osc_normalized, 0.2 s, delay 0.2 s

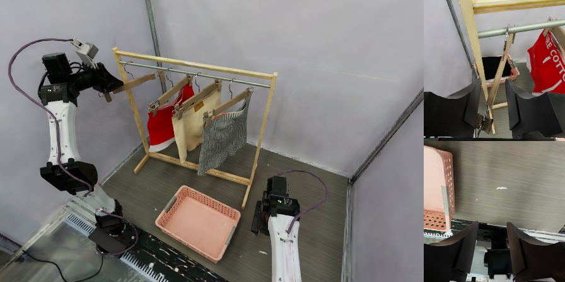R 196 -250 176, 27 5 -96, 16 -99 -1, 50. L 348 450 510, 99 -11 -12, -11 -99 1, 41. Camera -139 -221 909, 63 33 -71, 46 -89 -1

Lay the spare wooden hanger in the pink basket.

[0.002, -0.001, -0.002, 0.000, 0.000, 0.000, -0.12, 0.049, -0.022, -0.028, 0.002, 0.025, -0.058, 0.19]
